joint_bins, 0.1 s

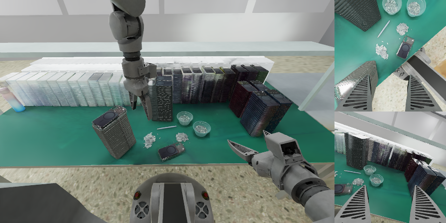R joints -156 6 6 -166 -20 -25 16, 107 -271 292, 92 -3 -40, 10 -95 30, 119. L joints -50 9 151 -84 -130 58 -17, 251 145 301, 0 0 -100, -67 -75 0, 100. Base. Camera -225 26 688, 78 0 -63, 0 -100 0

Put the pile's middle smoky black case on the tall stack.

128 128 128 128 128 128 128 253 130 126 127 129 128 127 129 215 128 128 128
